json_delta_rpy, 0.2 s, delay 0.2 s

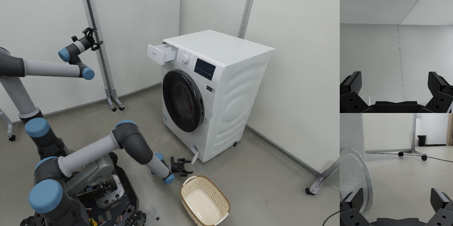R 802 -284 91, 87 -49 0, -49 -87 0, 85. L 551 528 893, 92 33 21, -20 -7 98, 84. Camera 233 -835 1245, 44 64 -63, 83 -56 0

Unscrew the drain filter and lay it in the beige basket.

{"right": {"position": {"x": 2.5, "y": 30.6, "z": 2.1}, "rotation": {"roll": 1.5, "pitch": -0.3, "yaw": 9.2}, "grip": 0.64}}
